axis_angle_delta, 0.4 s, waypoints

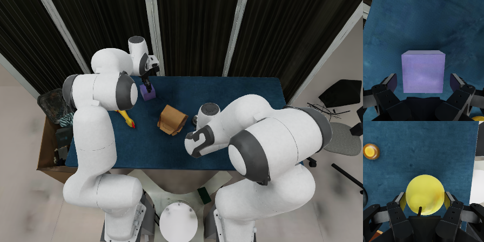R 311 -102 64, 0 0 -100, -100 -4 0, 62. L 658 233 86, -1 0 -100, -88 -48 0, 85. Camera -161 -26 1090, 51 4 -86, 6 -100 -1

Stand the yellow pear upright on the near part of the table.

right position: -0.1 -0.1 0.3; gripper: 8.5
left position: -0.1 0.0 -1.4; rotation: -0.71 0.29 -0.64 0.2
